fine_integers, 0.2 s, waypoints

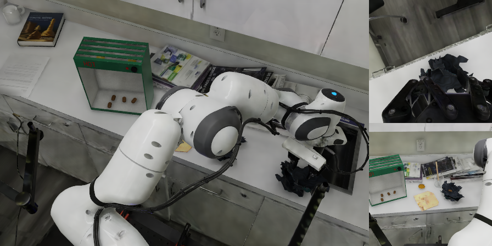R 570 -373 159, -19 -6 -98, 31 94 -12, 55. Camera -135 -285 1227, 52 28 -80, 47 -88 0
56955,-37321,15859,-4759,-29194,1405,5550

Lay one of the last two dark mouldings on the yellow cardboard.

56185,-38082,13288,-5922,-28707,769,5570
